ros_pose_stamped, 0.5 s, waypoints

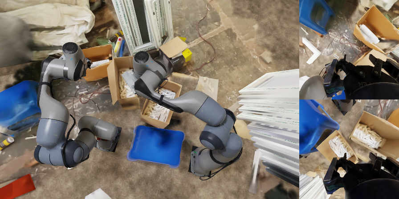R 327 175 409, -2 3 -100, 66 75 1, 88. L 315 564 410, 4 19 -98, 94 -35 -3, 87. Camera -52 33 1444, 27 7 -96, 24 -97 0
right_pose: {position: {x: 0.3272, y: 0.1747, z: 0.4086}, orientation: {x: -0.350, y: -0.937, z: -0.012, w: 0.013}}
right_gripper: {position: 0.0878}
left_pose: {position: {x: 0.3152, y: 0.5635, z: 0.4099}, orientation: {x: -0.819, y: -0.565, z: -0.072, w: 0.065}}
left_gripper: {position: 0.0874}

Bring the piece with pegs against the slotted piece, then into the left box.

right_pose: {position: {x: 0.3231, y: 0.1666, z: 0.4093}, orientation: {x: -0.344, y: -0.939, z: -0.014, w: 0.021}}
right_gripper: {position: 0.0880}
left_pose: {position: {x: 0.3154, y: 0.5636, z: 0.4098}, orientation: {x: -0.819, y: -0.565, z: -0.074, w: 0.068}}
left_gripper: {position: 0.0877}
